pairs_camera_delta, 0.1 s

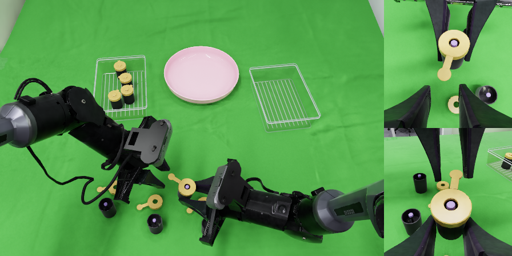R -9 124 639, -86 -8 50, 35 -80 48, 27. L -56 88 629, 57 51 64, -24 85 -47, 28. Camera 688, 0 -57 -82

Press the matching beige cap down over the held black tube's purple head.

R: position x=+0 y=+0 z=+0 rotation rx=+0.0 ry=+0.1 rz=+0.1 grip=-14 | L: position x=-4 y=+2 z=+1 rotation rx=-1.1 ry=+0.6 rz=+0.4 grip=-21
